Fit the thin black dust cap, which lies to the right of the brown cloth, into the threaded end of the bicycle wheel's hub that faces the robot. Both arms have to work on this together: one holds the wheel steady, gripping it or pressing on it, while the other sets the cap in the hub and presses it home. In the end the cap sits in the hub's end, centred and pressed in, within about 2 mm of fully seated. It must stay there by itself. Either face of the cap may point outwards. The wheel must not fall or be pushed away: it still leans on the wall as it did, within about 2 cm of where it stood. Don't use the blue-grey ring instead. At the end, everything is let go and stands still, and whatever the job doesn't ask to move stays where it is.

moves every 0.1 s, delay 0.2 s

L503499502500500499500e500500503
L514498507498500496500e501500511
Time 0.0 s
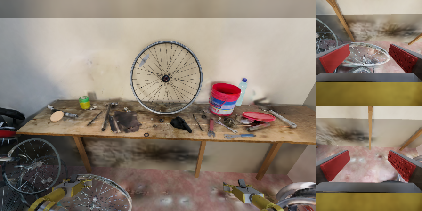C531 R606706377499567574600501500083e612647235 L394703380497567575600502502085e392647239 E500530

L527495511496499491500e501499522
L541488517495499488500e502497531
L553483519493500486500e503495540
L563476518491502485500e503491547
L570469514489504485500e503487553
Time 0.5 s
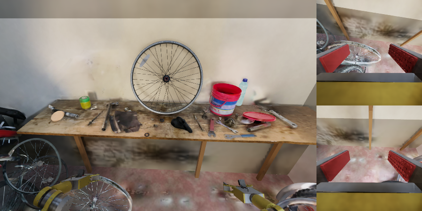C531 R606706377499567574600501500083e612647235 L410699385508572568599485504085e393645251 E500530

L574462507487505486500e503481556
L573457496486506489500e504476558
L569452486485509493500e504470558
L559451477484510497500e505464557
L545451469484510501500e505459554
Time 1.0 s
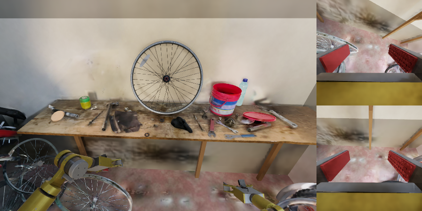C531 R606706377499568574600501500083e612647235 L449680384532584544593462503085e394634279 E500530

L529451463485510506500e505456550
L515454461487509510500e505454544
L502455462489509512500e504452539
L489459465490508514500e504454532
L481461471493506516500e505456527
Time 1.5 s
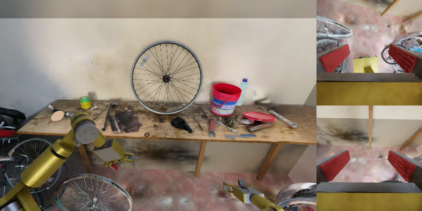C531 R606706377499568574600501500083e612647235 L462656362526596512596474498085e396613304 E500530

L477465476495504515500e504461521
L478471482496503513500e503468515
L483478488498503510500e503476510
L490487494499502506500e501487505
L496495499e501495502
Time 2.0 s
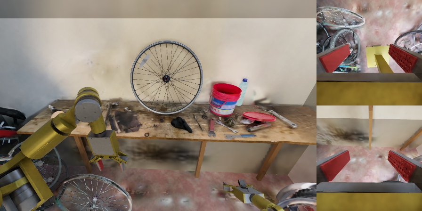C531 R606706377499568574600501500083e612647235 L452640349502600500600498492085e398595314 E500530

hold
hold
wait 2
R491494505e498500505
R468475520502498502500e492500519
R438447537504494504500e485499536
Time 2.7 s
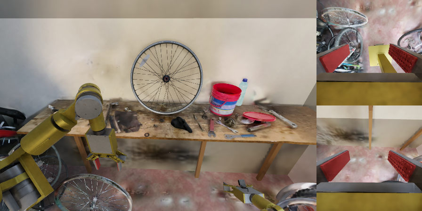C531 R605706377500568574600501500083e611647237 L451639349500600500600500492085e399592316 E500530

R417420546506493504500e479495552
R406395546509493503500e474489562
R402375537511492502500e471481567
R405361524514492501500e469472569
R417362507515493500500e469466563
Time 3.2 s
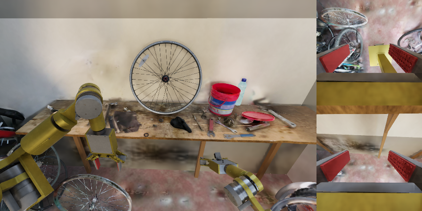C531 R566667396488560579599505510083e601643260 L451639349500600500600500492085e399592315 E500530

R430371492514494499500e469462556
R447391484513496499500e473463544
R462418482511498500500e480470531
R478452486506499500500e488481518
R492483495e496493507
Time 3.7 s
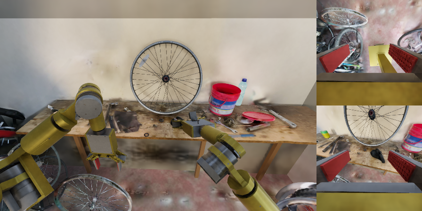C531 R528599395481538590598501521083e586627289 L451639349500600500600500492085e399592315 E500530

R498496500
R500499500
hold
hold
B505498501
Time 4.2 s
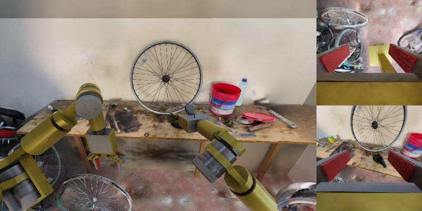C531 R525595393480537591598500522083e584623294 L451639349500600500600500492085e399592316 E500530

B509496501
B514494500
B517492500
B517492500
B518492500
B517492500
B517492500
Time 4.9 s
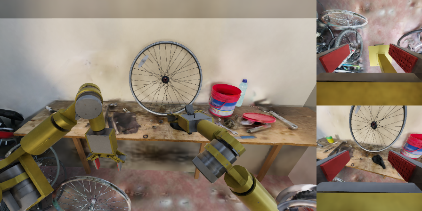C531 R525598395481537591598500521083e583627294 L450643351500600500600500491085e398596318 E500530

B517491500
B517491500
B518491500
B518492500
B518492500
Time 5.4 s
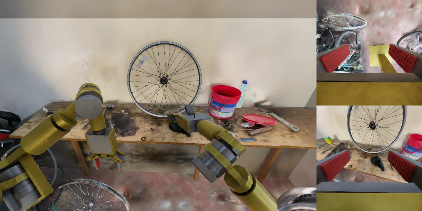C531 R526595391481537591598500520083e583624291 L450640348500600500600500490085e398593316 E500530

B518492500
B517492500
B517491500
B517491500
B517491500
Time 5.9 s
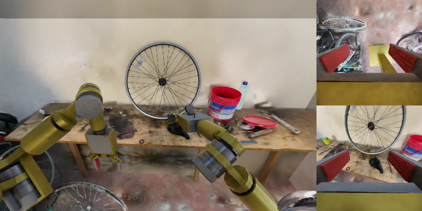C531 R527598395481537591598500521083e585626295 L452642352500600500600500491085e400595319 E500530

B518492500
B518492500
B518492500
B517492500
B517491500
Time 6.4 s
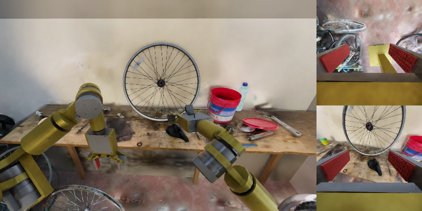C531 R525596394482537591598500520083e582624294 L450640351500600500600500490085e397594319 E500530

B517491500
B517491500
B518492500
B518492500
B518492500
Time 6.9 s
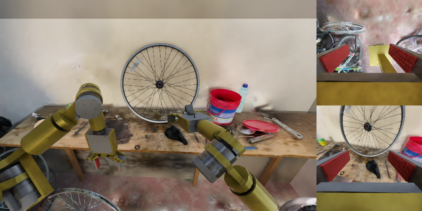C532 R521598394482537591598500520083e578626293 L446642351500600500600500490085e393595319 E500530

B517492500
B517491500
B517491500
B517491500
B518492500
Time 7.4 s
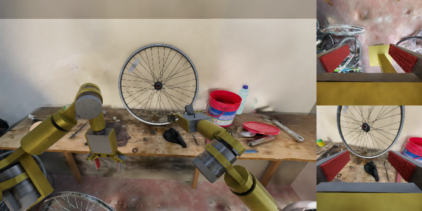C531 R525596393481537591598500520083e582624292 L450640350500600500600500491085e397594317 E500530

B518492500
B518492500
B517492500
B517491500
B517491500
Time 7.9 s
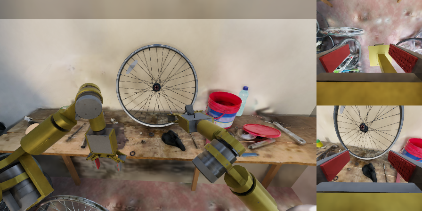C531 R523593396482537591598500519083e579621295 L447637354500600500599500490085e394590322 E500530

B517491500
B518492500
B518492500
B518492500
B518492500
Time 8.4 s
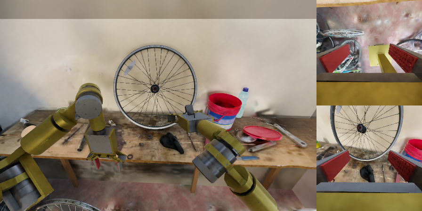C532 R524598394481537591598500520083e582626294 L449642351500600500600500491085e397596318 E500530

B517491500
B517491500
B517491500
B517492500
B517492500
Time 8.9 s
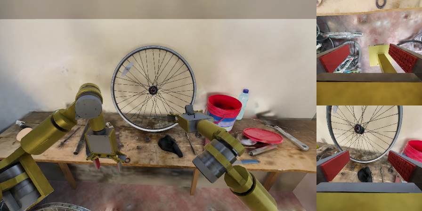C531 R522595395481537591598500520083e579624295 L447640352500600500600500490085e394593320 E500530

B517492500
B518492500
B518492500
B518492500
B518491500
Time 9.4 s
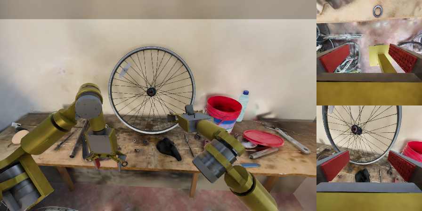C531 R525593395481537591598500520083e583622294 L450638351500600500600500491085e398591319 E500530

B517491500
B517491500
B517492500
B517492500
B518492500
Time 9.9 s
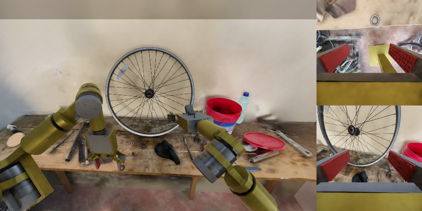C531 R525598396482537591598500520083e582626295 L450642353500600500599500490085e397595321 E500530

B518491500
B518491500
B518491500
B517492500
B517492500
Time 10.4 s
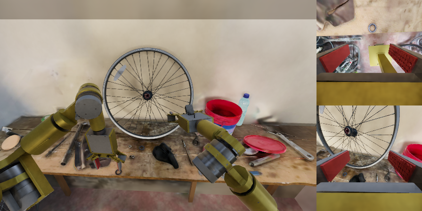C530 R526594397482537591598500520083e583623296 L451639354500600500600500490085e398592322 E500530

B517492500
B517492500
B518491500
B518491500
B518491500
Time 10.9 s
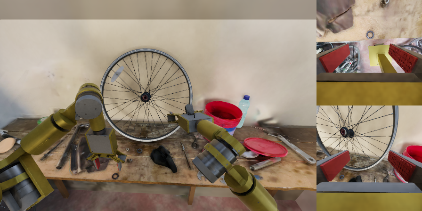C531 R527595393480537591598500521083e585624293 L452640349500600500600500491085e400593316 E500530

B513494500
B508496500
hold
hold
hold
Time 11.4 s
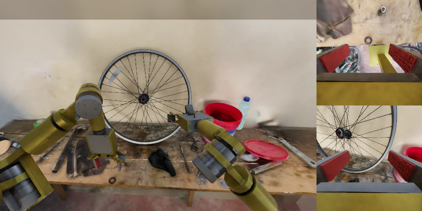C531 R524595394481537591598500520083e582622295 L449640351500600500600500491085e397593318 E500530

hold
R501500506500501499500e503497504
R504498521500503497500e508485516
R512494537501507495500e514471529
R526489549501511494500e518461535
R536485552500512494500e517456534
R539482545500512496500e514460527
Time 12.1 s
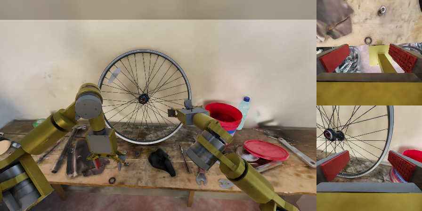C531 R530594408493538592599494510083e586614302 L449640351500600500600500491085e397593318 E500530

R529484529501509498500e509473516
R512492511501503499500e504490506
R502498502
hold
hold
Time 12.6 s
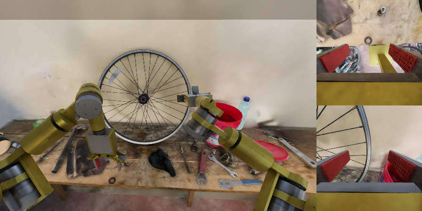C531 R542588421506537593600491498083e591601312 L449640351500600500600500491085e397593318 E500530

hold
R500501504500500500491 L500506500501500499490
R500503508500500500491 L500512501501500499490
R500502506500500500493 L499509500500500500492
R500502506500500500484 L498509500500500501483
R500503508500500499486 L499512501500500500485
R500503508500500499489e505493504 L499512500500500500488
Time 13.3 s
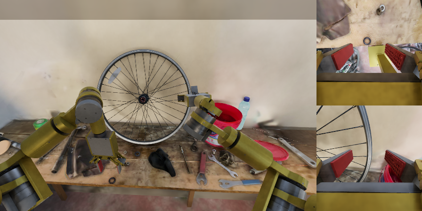C531 R541589424505537593600490498070e591600312 L450643351501600501599499490069e396595317 E500530

R500503507e506493504 L498510500
R501502506 L499509501
R501502506500500500494 L499508501500500500492
R500502506500500500494 L499507500500500500492
R500503506500500500495 L499507500500499500493
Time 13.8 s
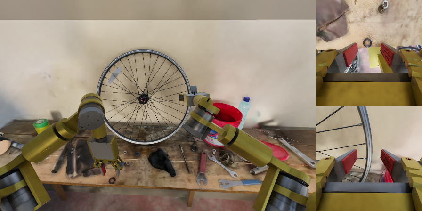C531 R542591428505537593599490499055e592598313 L449648351501600501599499490053e395598316 E500530

R500502505 L499507500
R501502504 L499506500
R501502504 L500505500
R500501504 L500504500e503506497
R500501504500500500493 L500504500500500500495e504507497
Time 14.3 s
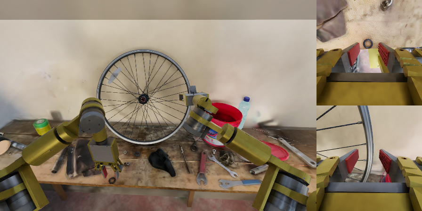C531 R542592430505537593599489499049e592598313 L449652351501600501600499491045e394600315 E500530

R500501503500500500493 L501504500
R500501502500500500495 L500504500
R500501503 L500504500
R500501503 L499503500
R500501502 L500502500
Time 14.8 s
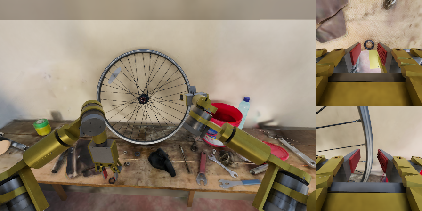C531 R542593432505537593599489499042e593597314 L448654351500600501600500491040e394602314 E500530

R500501502 L500503500
R500501502e503496502 L500503500
R500501502e503495502 L500502500
R501500502 L500502500
R501500502 L500503500
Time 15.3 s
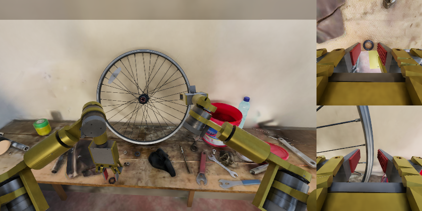C531 R542593434505537593599490498042e593596314 L449655351501600501600500491040e394603313 E500530

R500500502 L499503500
R500501502 L499503500
R500501502 L500503500e504505497
R500501502 Le504505497
hold
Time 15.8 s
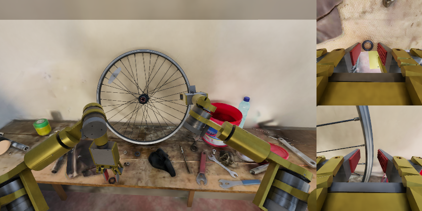C531 R542593435505537593599489498042e593596314 L448657352500600501600500491040e394604313 E500530

hold
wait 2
R500500500500500500495 L500501499
R500500500500500500495 L500502499
R501500500500500500495 L501503500
L501503500
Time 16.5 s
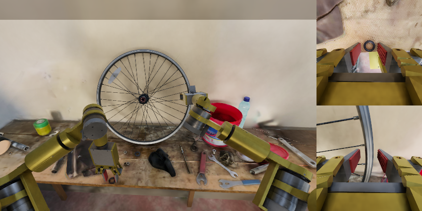C531 R542594435505537593599489498037e593596314 L448657351500600501600500491040e395605312 E500530

R500500500500500500492 L500502499
R500500500500500500495 L499502500
R500500500500500500492 L500503500
R500500500500500500495 L500502500
R500500500500500500495 L500501500500500500495
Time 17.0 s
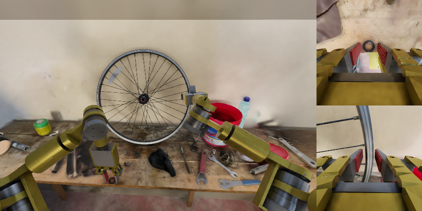C531 R542594435505537593599489498029e593596314 L448658351500600501600500491040e395605312 E500530

R500500500500500500492 L500501500500500500495
R500500500500500500492 L500500500500500500492
R500500500500500500492 L500500499500500500492
R500500500500500500492 L500500500500500500492
R500500500500500500493 L500500500500500500493
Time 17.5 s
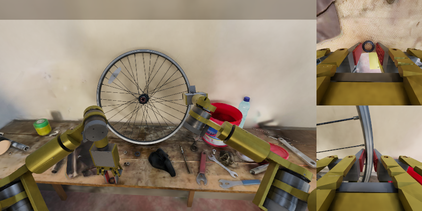C531 R542594435506537593599489498016e593596314 L448659351500600501600500491030e395606312 E500530

R500500500500500500495 L500500500500500500494
R500500500500500500495 L500500500500500500495
R500500500500500500506 L500500500500500500495
L500500500500500500506
hold
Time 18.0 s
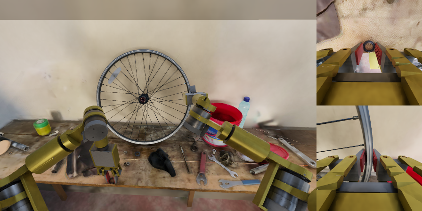C531 R542594435506537593599489498016e593596314 L448659351500600501600500491028e395605312 E500530

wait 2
L500494500
L500488500
L501487500
L501486500501500499500
L500486500502500499500
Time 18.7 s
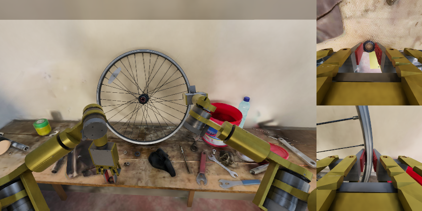C531 R542594435506537593599489498016e593596314 L448656351500600501600500491028e395605313 E500530

L500486501503499500500
L500486501504499500500
L500489500
L500495500
hold
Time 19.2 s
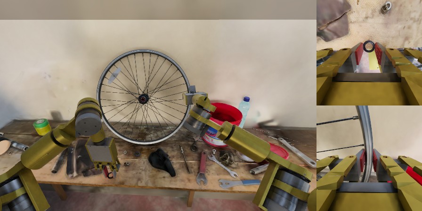C531 R542594435506537593599489499016e593596314 L448649351501600505600499492028e395603314 E500530

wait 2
L501500503501499500500e501501500
L505500510504499499500e503501500
L509498519507498499500e505502499
L512496527510497499500e509502500
L516493534513498498500e511503499
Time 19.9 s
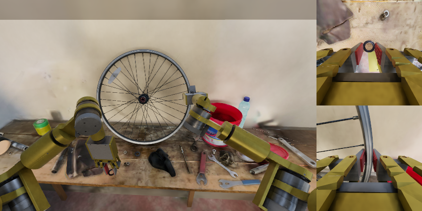C531 R542594435506537593599489499016e593596314 L450647356502599512600499494028e397603314 E500530

L518489541516498498500e514503499
L520484545518498499500e516503498
L521477548520498499500e517503498
L521470547521498498500e517503498
L520463546522499499500e517503497
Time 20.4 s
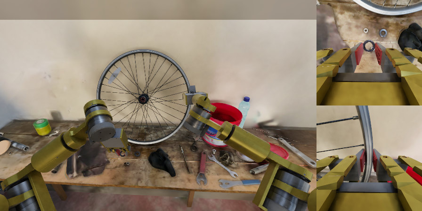C531 R542594435505537593599489499016e593596314 L460639380504590543600497498028e404604313 E500530

L520457543523500500500e518502497
L520452538523500500500e517502497
L519450531522500500500e517502496
L519450525520501501500e516502496
L516451519519501501500e514501497
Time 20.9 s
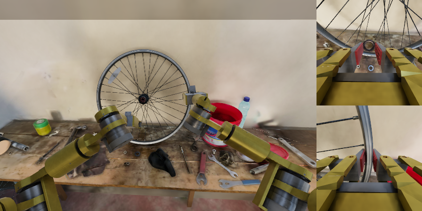C531 R542594435505537593599489499016e593596314 L471614403504563578600496498028e412605311 E500530

L514456513516501501500e511501497
L512464508513501501500e510500498
L509473505510501501500e507500498
L505484502505500501500e505500499
L502495500e503499500
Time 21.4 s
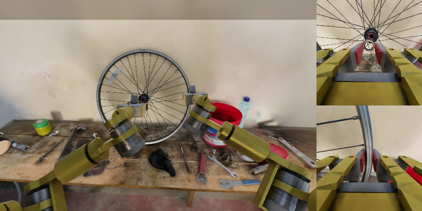C531 R542594435505537593599489499016e593596314 L478592410505538592600500495028e418606310 E500530

hold
hold
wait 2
L501503511e499499500
L502509531e501497501
L500512533e501497501
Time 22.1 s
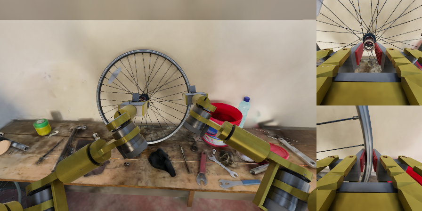C531 R542594435505537593599489499016e593596314 L479591411505537593600500495028e419606310 E500530

L499507515e500499500
L500501503
hold
hold
hold
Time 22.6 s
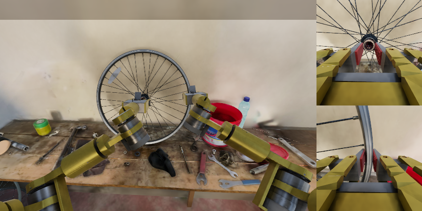C531 R542594435505537593599489499016e593596314 L479595420504537593600500495028e420604310 E500530

L500501501
L500501502
L500500503
L500500503e492493506
L500501502e490493507
hold
L500500502
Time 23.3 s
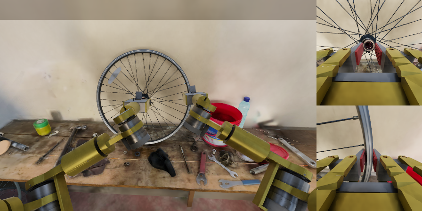C531 R542594435506537593599489499016e593596314 L480594421505537593600499495028e419603311 E500530

L501501503
L501501503
L500501502
L500501502
L500501502e495496503
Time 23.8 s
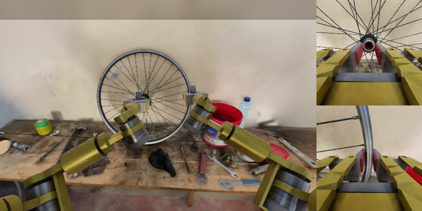C531 R543594435506537593599489498016e593596314 L480595422505537593600500495028e418602312 E500530

L500501502e495497503
hold
hold
hold
hold
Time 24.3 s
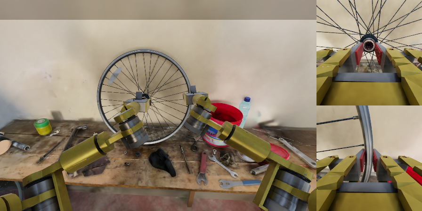C531 R543594435506537593599489498016e594596314 L480595422505538593600499495028e417601313 E500530

L501500501
L501501502
L500501502
L500500500 B500500500
L500500500 B500500500
L501498497
L500498496
hold
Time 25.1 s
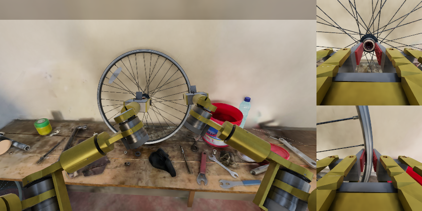C531 R543594435506537593599489498016e594596314 L480595422505537593600499495028e417601313 E500530

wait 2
L501501501
L500501502
L500501502
L500501502
L500501502
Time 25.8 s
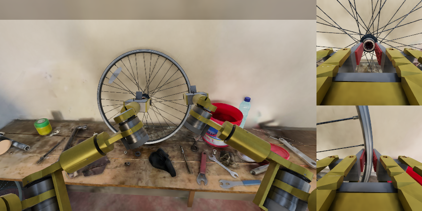C531 R543594435506537593599489498016e594596314 L481595422505537593600500495028e417601313 E500530

L500501502
hold
hold
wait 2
L500501501500500500517
L501501501500500500517
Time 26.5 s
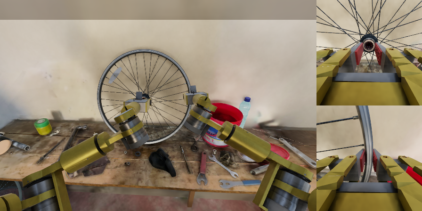C531 R543594435506537593599489498016e594596314 L480595422505537593600500495028e417601313 E500530

L501500500500500500513
hold
hold
hold
hold
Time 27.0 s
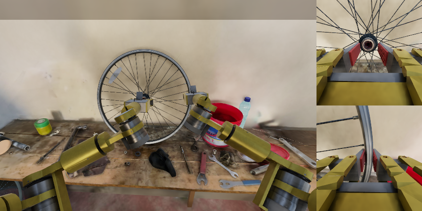C531 R543594435506537593599489498016e594596314 L481596423505537593600500495042e417601313 E500530

L500500499
L500499498
L499499498
L500499497
L500499497
L500499498
L500499498
L500500497
